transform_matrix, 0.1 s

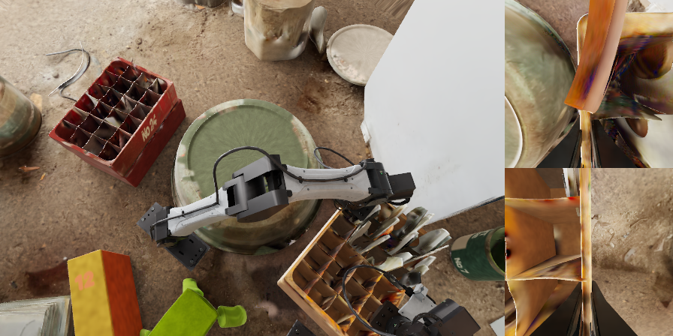R 168 -301 288, 16 0 -99, -10 -100 -1, 9. L 366 -84 262, 13 0 -99, -10 -100 -1, 9. Camera 37 -4 1055, 30 23 -93, 61 -79 0
right matrix: 0.982 -0.096 0.164 0.168 -0.096 -0.995 -0.004 -0.301 0.164 -0.012 -0.986 0.288; gripper: 0.009
left matrix: 0.987 -0.095 0.133 0.366 -0.097 -0.995 0.002 -0.084 0.132 -0.015 -0.991 0.262; gripper: 0.009

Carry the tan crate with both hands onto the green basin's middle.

right matrix: 0.966 -0.088 0.244 0.185 -0.081 -0.996 -0.037 -0.308 0.246 0.016 -0.969 0.309; gripper: 0.000
left matrix: 0.976 -0.085 0.201 0.374 -0.084 -0.996 -0.015 -0.084 0.202 -0.002 -0.979 0.292; gripper: 0.000
